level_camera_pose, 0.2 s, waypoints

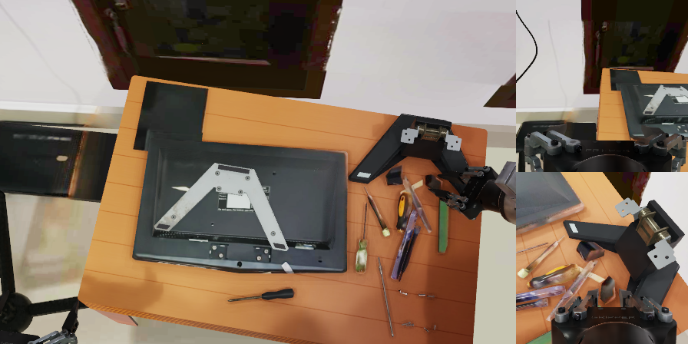R 326 1120 321, -43 81 39, 57 -9 82, 29. L -312 947 103, 13 59 80, 99 -4 -13, 103. Camera 1135, 0 96 29, 100 0 0
R581780330457581539557491582029 L422737276513559580599496487103

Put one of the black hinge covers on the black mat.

R581781330457581539557492582030
